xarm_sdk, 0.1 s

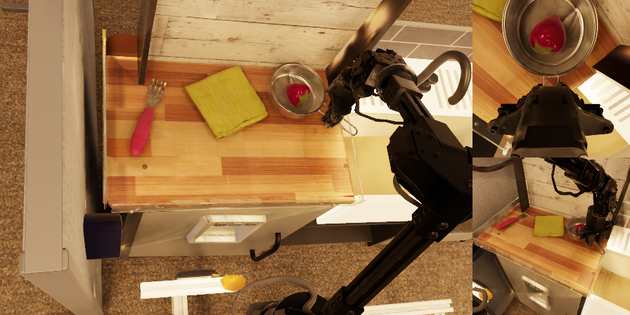R 332 -121 42, 1 0 -100, 75 -66 1, 19. Camera -2 256 704, 35 -28 -90, -9 -96 26
arm.set_servo_cartesian([331.8, -121.2, 41.9, 179.2, -0.4, 48.4])
arm.set_gripper_position(340)

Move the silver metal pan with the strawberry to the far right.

arm.set_servo_cartesian([330.7, -121.5, 33.8, 179.3, -0.5, 48.3])
arm.set_gripper_position(707)
